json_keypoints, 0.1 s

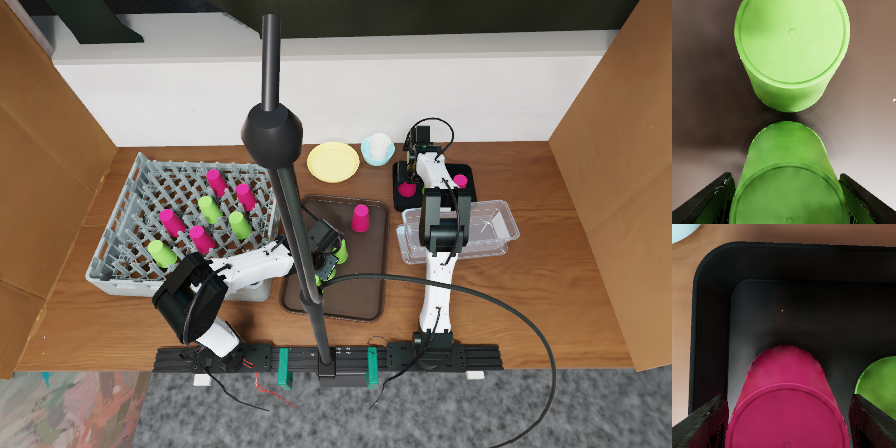R 551 -263 70, 42 -1 -91, -3 -100 0, 55. L 250 12 76, 35 -23 -91, -55 -83 0, 47. Camera -180 -34 1010, 51 1 -86, 0 -100 -2
{"right": {"points": [500.0, -262.1, 178.7, 552.0, -225.8, 70.1, 549.6, -301.2, 69.9]}, "left": {"points": [208.2, 39.9, 185.2, 231.8, -15.9, 76.3, 269.1, 40.2, 76.5]}}

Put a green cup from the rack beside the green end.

{"right": {"points": [500.6, -261.1, 185.2, 553.7, -235.1, 77.0, 551.9, -291.6, 77.3]}, "left": {"points": [208.8, 39.9, 189.9, 229.6, -21.7, 81.4, 273.7, 44.8, 81.5]}}
